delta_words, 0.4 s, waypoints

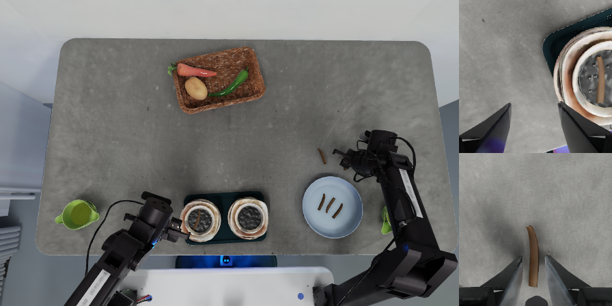R 417 841 115, 8 99 14, 88 0 -47, 20. L -170 735 -58, 7 98 19, 95 -1 -31, 43. Camera 853, 1 98 18, 100 -1 0

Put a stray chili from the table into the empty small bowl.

R away 2 tipaway 0 close 17 L left 100 up 23 away 1 tipnear 1 cw 2 tipleft 1 open 1
